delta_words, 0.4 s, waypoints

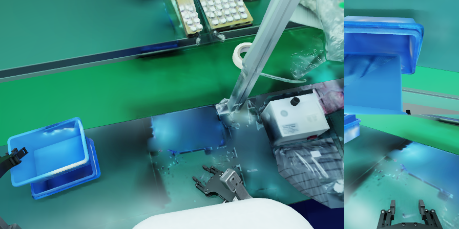R 97 813 180, -67 41 63, 69 0 73, 44. L -427 644 198, -11 69 71, -94 16 -31, 9. Camera 833, 0 90 44, 100 0 0

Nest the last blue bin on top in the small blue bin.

R right 0 tipaway 0 open 1 L left 10 down 1 near 9 tipnear 1 tipleft 1 close 9
